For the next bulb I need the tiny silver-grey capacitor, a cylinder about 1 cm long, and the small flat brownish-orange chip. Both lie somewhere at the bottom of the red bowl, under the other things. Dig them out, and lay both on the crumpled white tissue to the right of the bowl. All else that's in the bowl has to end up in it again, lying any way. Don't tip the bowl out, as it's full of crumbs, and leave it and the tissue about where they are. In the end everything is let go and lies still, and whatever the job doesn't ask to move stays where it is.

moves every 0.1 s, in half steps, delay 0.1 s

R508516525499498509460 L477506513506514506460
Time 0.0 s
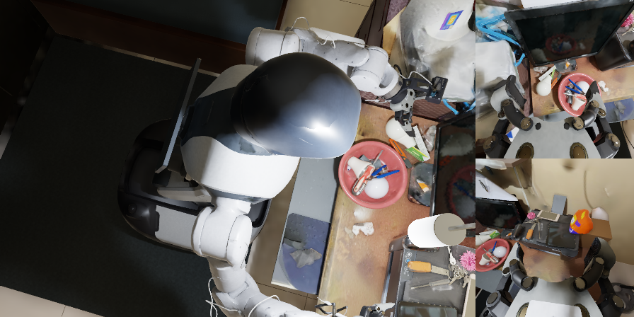C576 R596750207596527499500498400121e499800226 L636776350576556466462496408121e549790418

R516532552497496516460 L453512525515526514460
R524548585493494525460e480472456 L445512540519530515460e481448573
R530558602493492531460e487458437 L445512540519532515460e479438580
R529568606488490535460 L450518547521532514460
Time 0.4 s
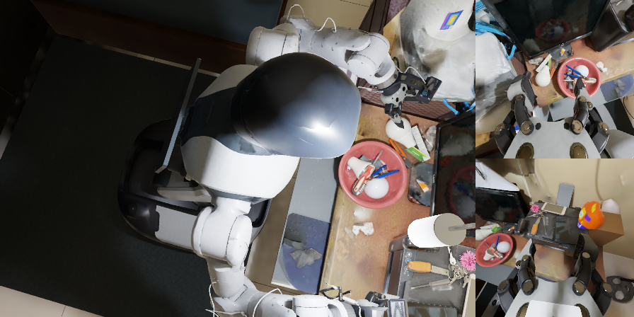C576 R601759221590543501502497400062e500796220 L624779355559568457441501419062e545783427

R531564606489490533461 L452524547520532517466
R532560609491490532477e553432442 L459532550521534519481e481442552
R532560609491490532491e561400427 L466536552521536521492e484426557
R530562597485490532500 L476542558523534520500
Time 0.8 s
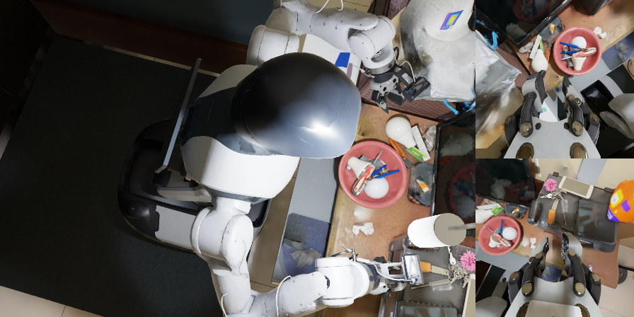C576 R606771241579561504509495401024e508786212 L616783363540579454423502436029e542774437

R532560595487490531500 L482546558522534518500
R533558599489492533500e608394491 L489540545517528516500e502432533
R535556600489492531500e615400519 L493536538515522514500e504422534
R537554599486492529500 L495522525509512508500
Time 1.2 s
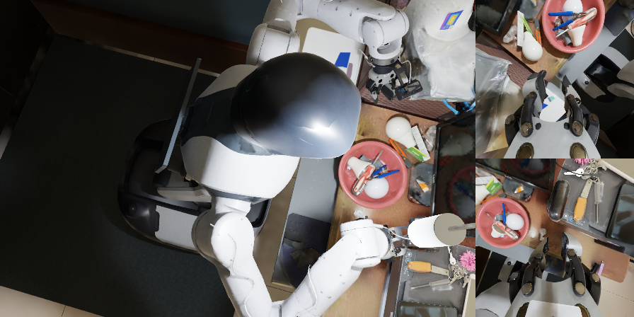C576 R613787264559581503517491402024e529765209 L612792373518590460409500458028e542762444

R536554602489492531500 L499508509
R534558609491490532500 Le498458515
R534558609493492531500 Le497446518
R532560609491492532500 L500502506
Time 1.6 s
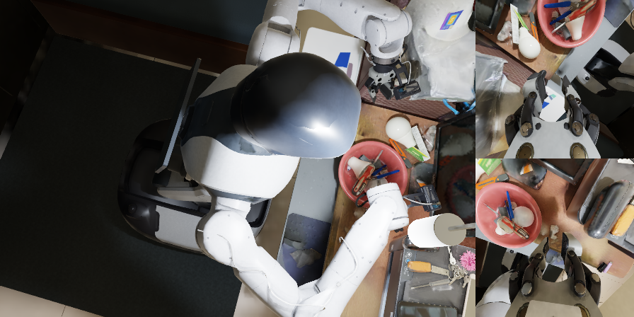C576 R620800285538592501524491403024e549755225 L612793374517590460409499460028e542754447

R532560609491492532500 L499502504
R530564608492492530500 Le500468508
R525570607494492529500 Le500460508
R515570596495494523500e523492646 L499502504
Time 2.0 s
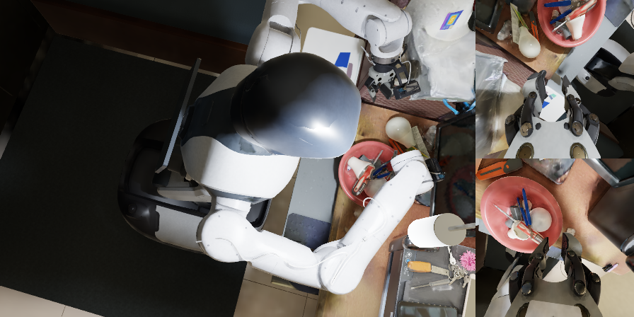C576 R627813305517599497532492406024e560753251 L612793374517590460409499460028e541749448

R510568585497498516500e506492639
R512548557494498508500
R505536544496498508500 Le503480503
R500520525 Le503480503
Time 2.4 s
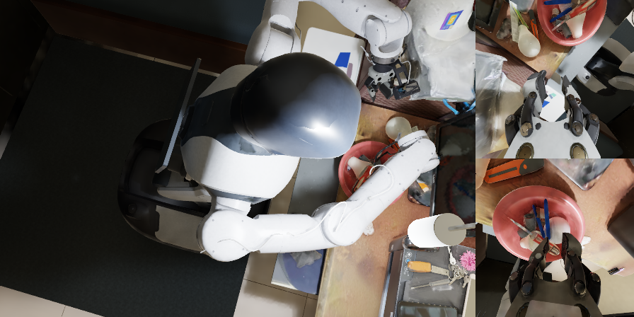C576 R629824318508600495535493406024e562752272 L612793374517590460409499459028e541747449

R497506511
hold
hold
hold
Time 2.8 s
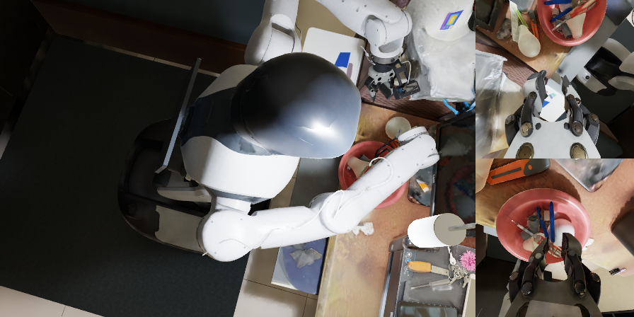C576 R629824319508600495534493406024e560753279 L612793374517590460409499459028e541745449

hold
R498524507
R497546511
R496550508
R499542503
R500526500
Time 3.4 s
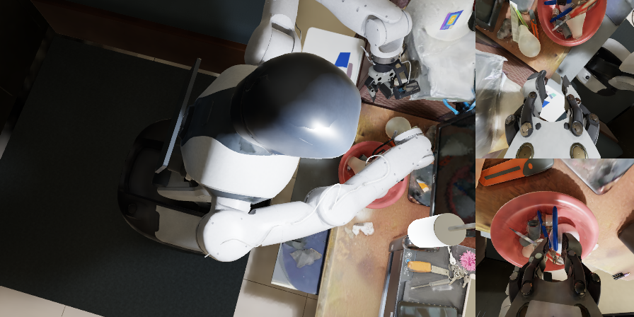C576 R629832320508600495535493406024e559755283 L612793374517590460409499459028e541745449

R498514501
R500506500500498500476
R499504498500498500476
R499502498500500500488
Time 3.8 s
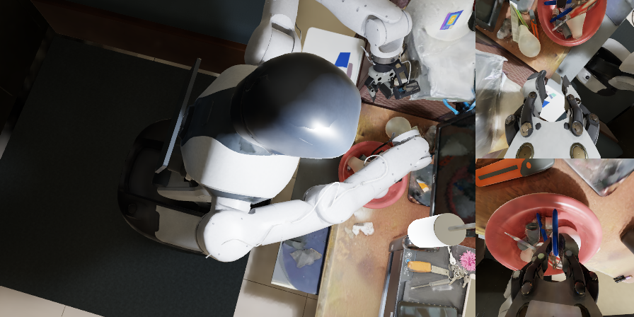C576 R629834320508600496535493407010e558756284 L612793374517590460409499459028e541745449

R500502500500500500491
R500502500500500500491
R500502500500502500491
R500478500
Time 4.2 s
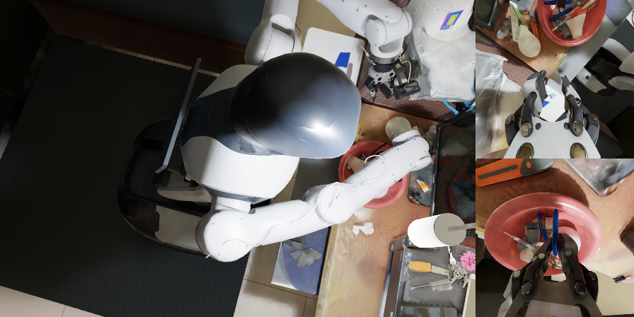C576 R629834320508600496535493407010e559756283 L612793374517590460409499459028e541745449

R500456500
R502440499
R503438497
R506448498
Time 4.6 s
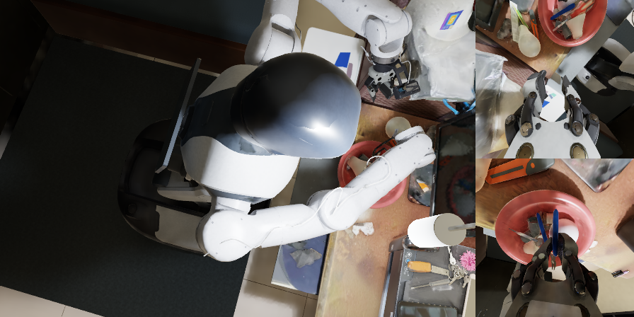C576 R628825320508600495535493406010e560753279 L612793374517590460409499459028e541745449

R506460498e508468491
R504478499e505476496
R509490489
R503498495
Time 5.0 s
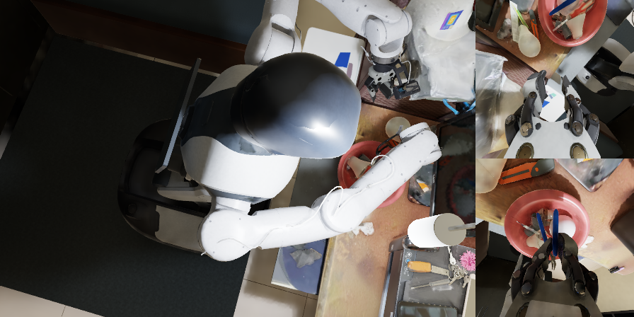C576 R629820320508600496535493406010e562749277 L612793374517590460409499459028e541745449

hold
hold
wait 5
R481480479509482495491
R462460458518464490491
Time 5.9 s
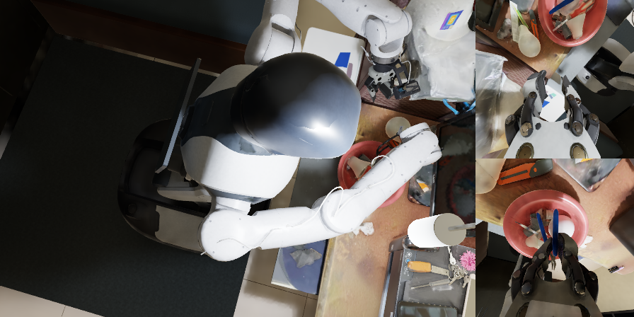C576 R628819320509600497537494407010e561749272 L612793374517590460409499459028e541745449

R445462412523454487491e486488280
R437476386524454484491e454492280 Le503486501
R435492372522458485491 Le503484501
R435500374523460487491
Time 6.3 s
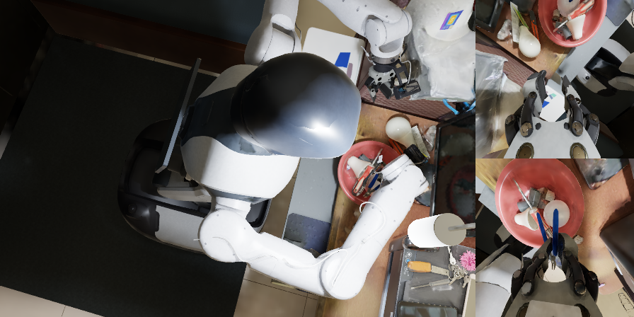C576 R616813303517596520568503427010e554748233 L612793374517590460409499459028e541743449

R441504372520464490491
R447508370518468490491
R456510367511484495491 L504518474508518500500
R460512364504496499491 L509534449515536500500
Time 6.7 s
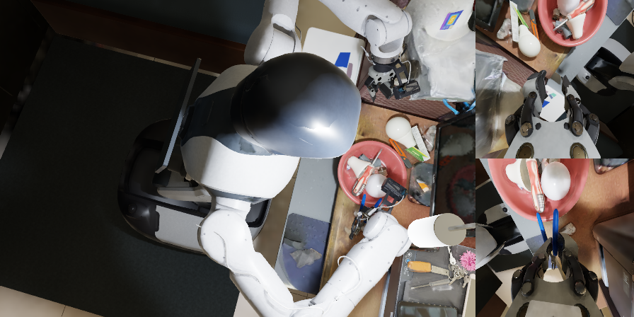C576 R605814279517592536584506446010e535750207 L613794371516590459407500464028e547734446

R467512368504498499491e406512446 L507552443523552501500
R470514369504498499491e409514457 L508562437527558500500
R472518369502498499491 L507566429527560500500
R473516366502498499491 L507564422523560501500
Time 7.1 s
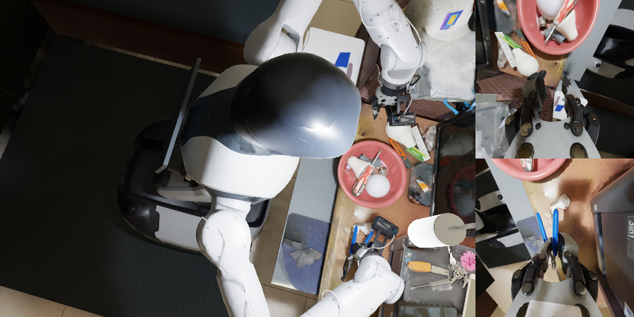C576 R598816254516590539587506450010e517750197 L616804357503596471400504503028e568708428

R473524368502498499491 L512564423523558499500
R474534370503498497491 L515566426521558500500
R479560387 L518568436517544501500
R484580400 L523568445510528499500
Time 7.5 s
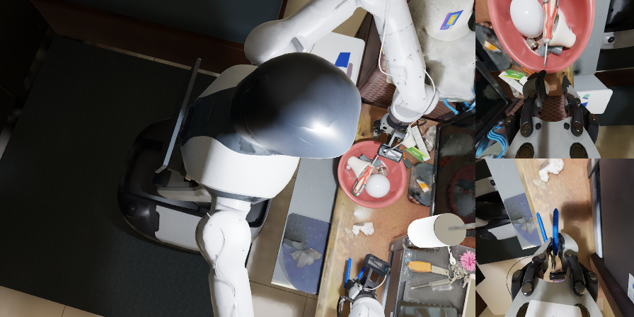C576 R594823229517589542588505453010e507751194 L620816342495599485409501541028e585708405

R488584435 L515554462506518500500
R493578458 L511540474506514500500e520518443
R497562484 L507522487504508501500e509502462
R497550497 L503508501
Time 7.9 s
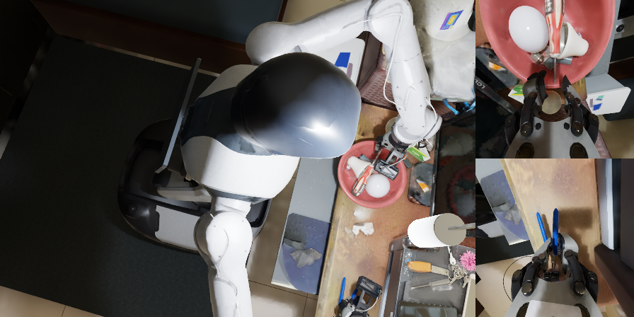C576 R593838219517589541588505452010e507755195 L622824335493599489414500551028e591712393

R499526503501498502522 L502502506
R501510502501498502522
R502502499500500500517
hold
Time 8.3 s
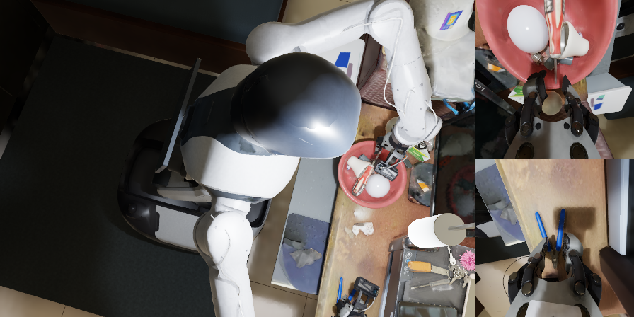C576 R593841219516589542588506453030e508757195 L623824335493599489414500551028e591713392

hold
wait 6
L497524497
L492548494
L486554494
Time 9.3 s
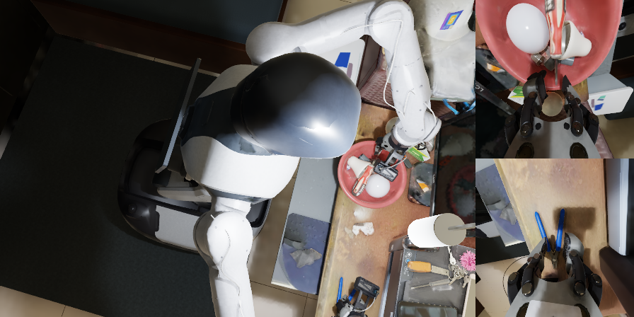C576 R593841219516589542588506453031e508757195 L623827335494599490414500550028e591714391

L490546495
L497528497
L497516499
L500506500499500498472e501494489
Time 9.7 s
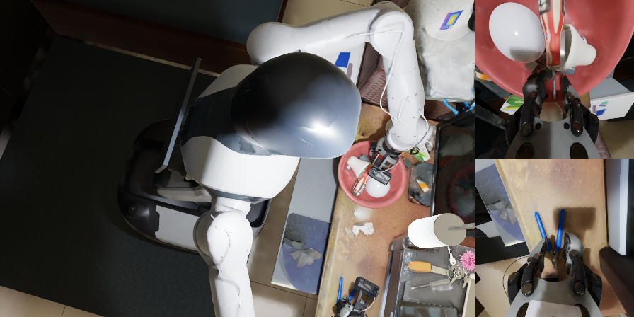C576 R593841219516589542588506453031e508757195 L621835334493599490414499551028e593718388

L500502500500500500472e499492490
L498500501500502500485
L500500500500500500495
L500500500500500500495
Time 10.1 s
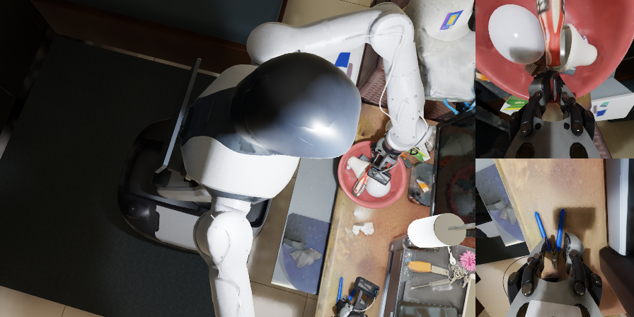C576 R593841219516589542588506453031e508757195 L621835334494599490414500551006e593718387

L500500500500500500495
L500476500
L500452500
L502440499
